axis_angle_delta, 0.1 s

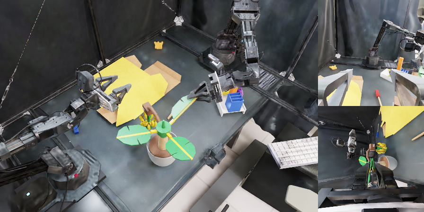R -180 29 256, 60 72 -33, -7 -37 -93, 8. L 12 176 305, 4 -100 1, -99 -3 10, 63. Camera -510 512 918, 45 -44 -78, -71 -71 0

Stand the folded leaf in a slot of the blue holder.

right position: -0.2 -0.4 0.2; rotation: 0.03 0.03 1.00 0.5; gripper: 0.0
left position: 0.0 0.0 0.0; rotation: -0.97 -0.04 -0.23 0.1
